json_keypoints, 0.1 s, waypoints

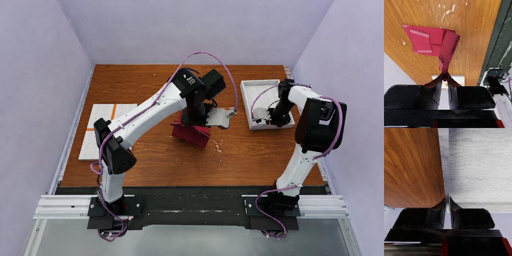R 363 -403 31, 0 0 -100, 100 6 0, 8. L 260 19 213, 12 -15 -98, -97 19 -15, 11. Camera -118 20 844, 49 -1 -87, 0 -100 2
{"right": {"points": [363.4, -402.5, 150.8, 348.9, -403.4, 30.8, 376.9, -401.7, 30.7]}, "left": {"points": [245.1, 36.3, 330.8, 244.8, 21.6, 210.7, 275.3, 15.5, 215.5]}}

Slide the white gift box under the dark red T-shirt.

{"right": {"points": [310.4, -396.8, 164.5, 297.9, -397.7, 44.7, 317.8, -396.4, 44.3]}, "left": {"points": [281.4, 45.8, 370.4, 311.8, 13.0, 258.5, 330.0, 9.9, 266.2]}}
